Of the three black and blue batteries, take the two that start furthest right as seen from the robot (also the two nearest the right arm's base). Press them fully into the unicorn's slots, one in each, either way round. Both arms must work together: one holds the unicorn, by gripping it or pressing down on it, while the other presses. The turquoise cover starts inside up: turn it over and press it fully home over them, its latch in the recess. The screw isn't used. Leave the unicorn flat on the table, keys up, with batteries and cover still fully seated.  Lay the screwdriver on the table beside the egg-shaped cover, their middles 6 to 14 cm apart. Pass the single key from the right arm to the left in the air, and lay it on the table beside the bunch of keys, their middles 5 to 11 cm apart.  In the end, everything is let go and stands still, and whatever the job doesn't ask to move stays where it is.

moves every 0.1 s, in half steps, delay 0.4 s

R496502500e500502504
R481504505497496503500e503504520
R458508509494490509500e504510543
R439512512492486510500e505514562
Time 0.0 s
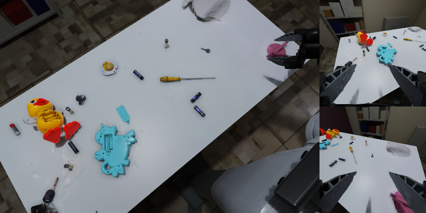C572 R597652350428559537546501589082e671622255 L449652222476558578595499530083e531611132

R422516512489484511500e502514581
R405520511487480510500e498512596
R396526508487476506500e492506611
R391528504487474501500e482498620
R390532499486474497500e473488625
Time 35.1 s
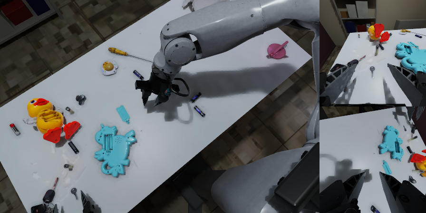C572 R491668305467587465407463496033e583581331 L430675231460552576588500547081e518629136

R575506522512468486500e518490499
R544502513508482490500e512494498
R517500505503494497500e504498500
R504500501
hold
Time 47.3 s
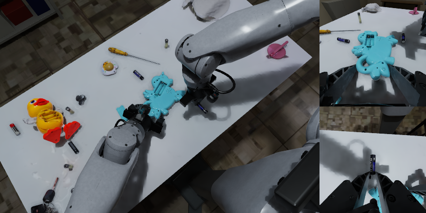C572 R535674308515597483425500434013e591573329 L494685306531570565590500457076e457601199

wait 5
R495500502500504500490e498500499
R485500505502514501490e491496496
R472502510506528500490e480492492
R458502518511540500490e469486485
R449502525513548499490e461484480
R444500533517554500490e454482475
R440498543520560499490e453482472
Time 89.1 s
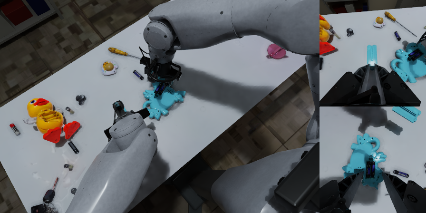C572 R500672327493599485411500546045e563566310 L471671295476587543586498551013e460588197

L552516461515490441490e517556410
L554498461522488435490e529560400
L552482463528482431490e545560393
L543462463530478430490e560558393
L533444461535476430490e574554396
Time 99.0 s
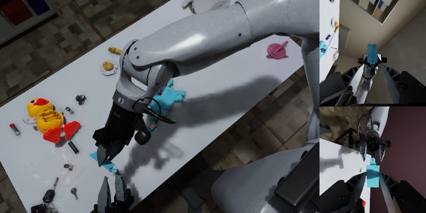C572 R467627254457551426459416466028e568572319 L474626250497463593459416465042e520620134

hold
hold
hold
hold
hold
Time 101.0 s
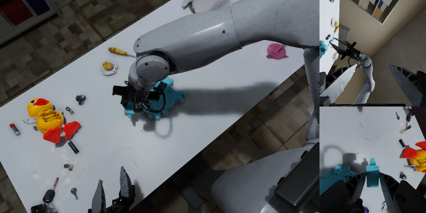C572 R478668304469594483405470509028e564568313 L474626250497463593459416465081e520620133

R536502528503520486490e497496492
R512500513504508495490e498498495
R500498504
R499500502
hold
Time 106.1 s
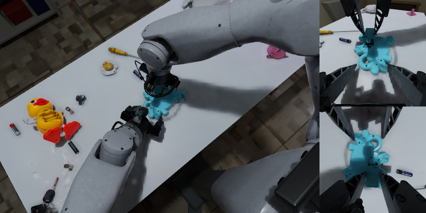C572 R501675324499600499413500550028e562565309 L493683303532570564590500456081e458592200

L502504505
L502504505
L504504506
L504504506
L504504506
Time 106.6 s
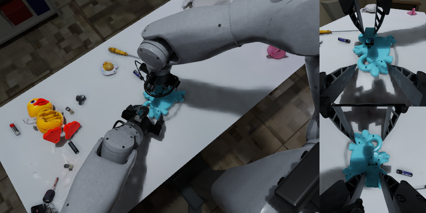C572 R501675324499600499413500550028e562565309 L493684304532570564590500456081e458593201

L504504506
L504504506
L503502503500502500460
L502500501500502500460
L502498501500500500460
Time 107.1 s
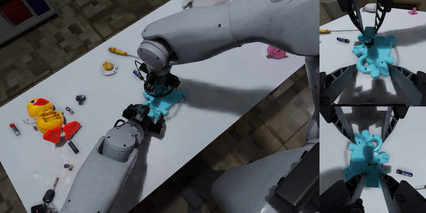C572 R501675324499600499413500550028e562565309 L494685305532570564590500456081e458593203

L502498501500500500460
L502498501502500501460
hold
hold
hold
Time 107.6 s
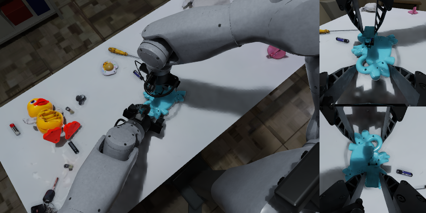C572 R501675324499600499413500550028e562565309 L494686306532570564589500455076e458593204

hold
R503504499501500498490
R503508499503500497490
R503510499
R503510499503500497490
R503510499
R501506498
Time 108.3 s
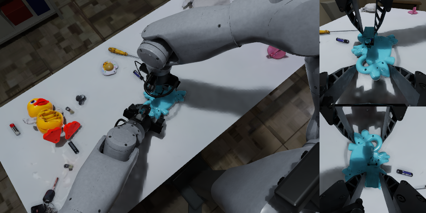C572 R501675324500600500413500550028e562566309 L494686306532569564589500455076e458593204

R502504501
R502506501
R500508500
R503506499
R502506501
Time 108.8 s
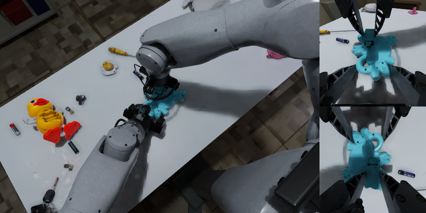C572 R501677324501600502413500550028e561566308 L494686306532569564589500455076e458593204

R503508499
R503510499
R503508499
R503508499
R501508498
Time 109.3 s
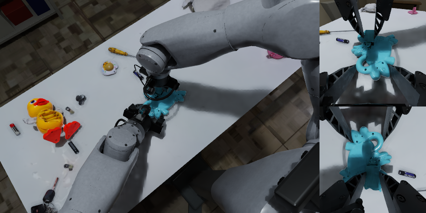C572 R501678324501600502413500550028e560567308 L494686306532569565589500455076e458593204

R501506498
hold
hold
hold
R502502501
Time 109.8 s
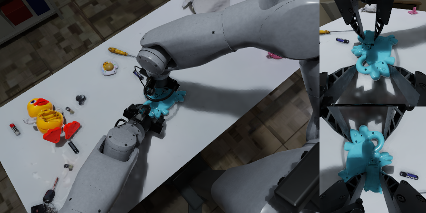C572 R501679324501600502414500550028e560568309 L494686306532569565589500455076e458593204

hold
R501502503
R501500503
R504500501503500499514
R504500501503500499510
R502500501500500500506
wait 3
R503492503
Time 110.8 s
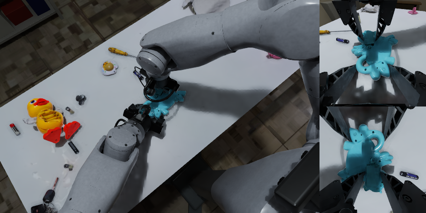C572 R501680324501600503413500550037e560568308 L494686306532569565590500455076e458593204

R504482506
R501482507500500500489
R498486506502500501489
R498490506502500501480
R498492506501500503485
R499496504499500502493
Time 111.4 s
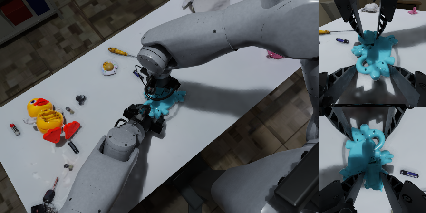C572 R502678325502600502413501550035e560567308 L494686306532569565589500455076e458593204

R499496502
R497496501
R497496501
R497496503
R497498501
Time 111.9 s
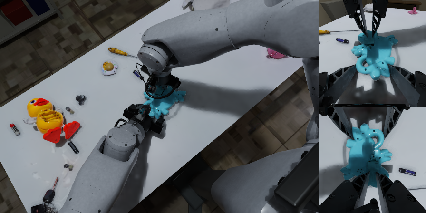C572 R502677325501600502413500550013e561566308 L494686306532569565589500455076e458593204

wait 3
R500502500
R500504500
R500508500
R500510500
R500510500
R502508501
R502510501
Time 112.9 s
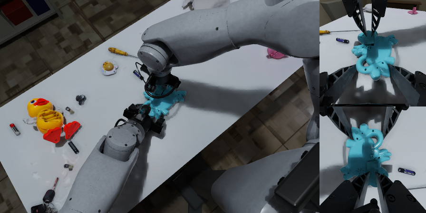C572 R502677326501600502413499550013e561566309 L494686306532569565589500455076e458593204

R503510499
R503508499
R503506499
R503506499
R503506499
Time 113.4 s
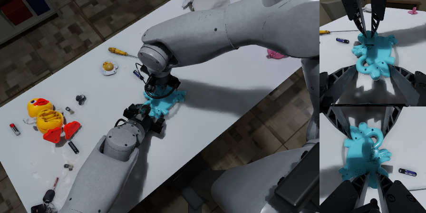C572 R502678326501600502414499550013e561567309 L494686306532569565589500455076e458593204

R503506499
R503504499
hold
hold
hold
R500502500
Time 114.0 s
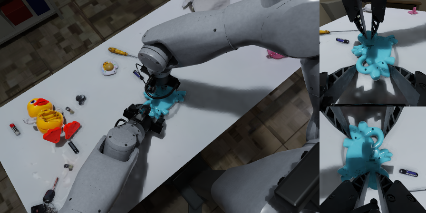C572 R502679326501600502414500550013e561567309 L494686306532569565589500455076e458593204

R500506500
R500506500
R500508500
R500508500
R500508500
R500506500
R500506500
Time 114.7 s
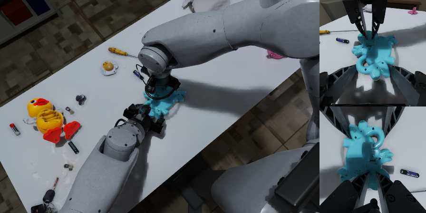C572 R502680326501600502413500550013e560567309 L494686306532569565590500455076e458593204

R500506500
R500506500
R500506500
R500506500
R500506500
R500506500
R500506500
R500506500
R500506500
R500506500
R500494500500500500540
R500482500500500500540
R500474500500500500540
R497468501502500501534
R497466501500500500521
R497466501499500502507
R495466502
R496472500
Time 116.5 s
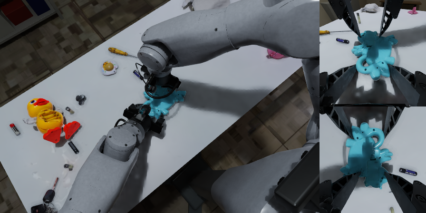C572 R502677326502600503413500550065e561566308 L494686306532569565589501455076e458593204

R496484500
R497492501
R497494501
R497494501
R498496499
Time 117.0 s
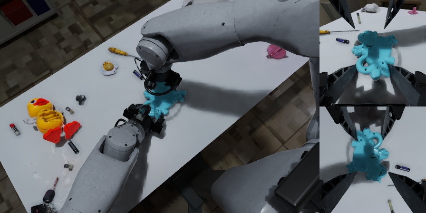C572 R502670326502600503413500550079e563563307 L494685306532569565589500455076e458593204

R498496499
hold
hold
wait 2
R498494499499500502500e506498502
R494478500496496511500e529490514
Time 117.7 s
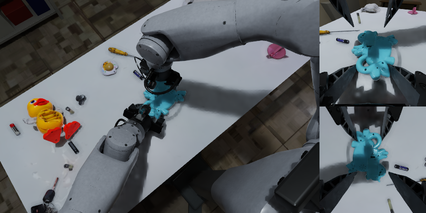C572 R502669326501600503413500550079e565562307 L494685306532569565589500455076e458593204

R487454499492490525500e560480526
R483428493491484537500e592472535
R479402483490480548500e614474537
R475378471489476554500e630482535
R476360462491474559500e639494530
R484350453494472562500e639506524
R495350448497474561500e631518518
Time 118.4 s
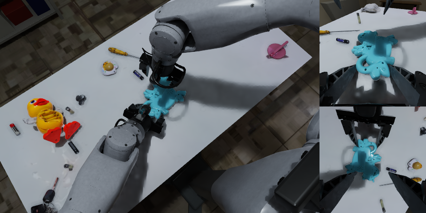C572 R499659324481598496410484541079e577559312 L494685306532569565589500455076e458593204

R503364449498476553500e611526512
R509392461501482541500e583526508
R509434478500490526500e551518503
R506474491500496511500e522508500
R503496499
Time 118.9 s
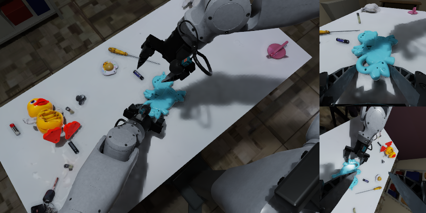C572 R494624312438576481422441521079e608559318 L494686306532569565589500455076e458593204

R500500500
hold
hold
L500488500
L500476500
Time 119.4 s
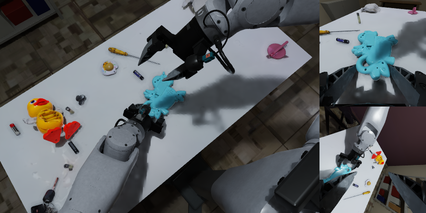C572 R495612307428565476431429516079e619562319 L494686306532569565589500455076e458593204

L499468504
L499466504
L499466504
L499464504
L499464504
L499470504
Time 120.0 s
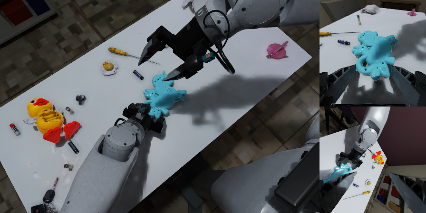C572 R495612307428565476431429516079e619562319 L494682305532570564589500455076e458592202

L500482504
L500492504
L499496502
L499496502
L499496504
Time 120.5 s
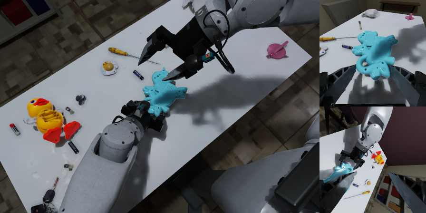C572 R495612307428565476431429516079e619562319 L494675305532570564589500455076e459589199

L499496504
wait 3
L497500497499498497490e500500496
L492502482496492488490e501504481
L486504464492482477490e502510458
L486504449488472465490e505518439
L492498441487466452490e510524422
L499492437489460442490e517534410
L510480442495458433490e524544402
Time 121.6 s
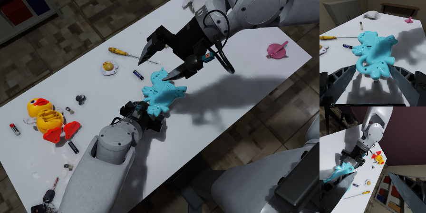C572 R495612307428565476431429516079e619562319 L493674304534569565591494459076e460590195

L522464451499458422490e533554401
L528446464505458413490e541566404
L529428477512460410490e549576410
L527414487520464407490e556584419
L516402491525466405490e559584433
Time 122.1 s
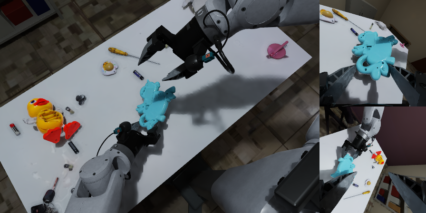C572 R495612307428565476431429516079e619562319 L494671290544554572582444492076e464598175

L504396495529472411490e563590445
L491396494534476416490e563588461
L481404493534480421490e560582474
L478418489532484431490e554572485
L479434487527488444490e544558492
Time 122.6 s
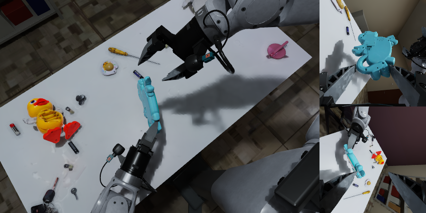C572 R495612307428565476431429516079e619562319 L499649285540502591513401497076e476617155

L485452490521494459490e534542496
L492472493513498477490e520526499
L500488496506500491490e509510499
L503496499
L504498500
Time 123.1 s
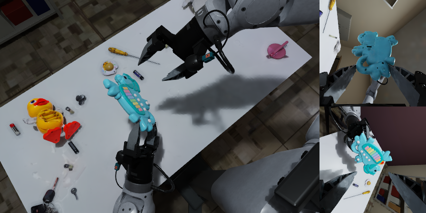C572 R495612307428565476431429516079e619562319 L493628283513460591456416469076e489635149

L504498500
L504500500
L504500500
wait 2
R478518496e477496504
R440552482e432496514
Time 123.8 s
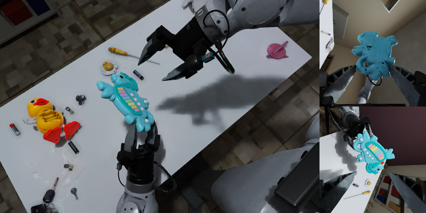C572 R495612307428565476431429516079e618562319 L492626283509456589451420466076e491638149

R437568475e421500515
R470548479e453502509
R494516493
R498502499
hold
hold
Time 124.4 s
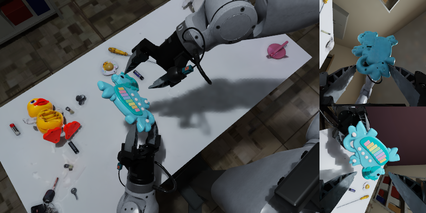C572 R486620305427565477432429516079e609561321 L492626283510456589451420466076e491638149

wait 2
R493506501502500501500
R488510502502502501500
R489510500
R490510498
R488510497
R491510496
R493508497
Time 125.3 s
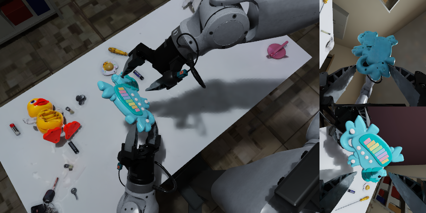C572 R484622304427565477432429516079e606561321 L492626283510456589451420466076e491638150

R493508497
R493508497
R493508497
R494506498
R494506498
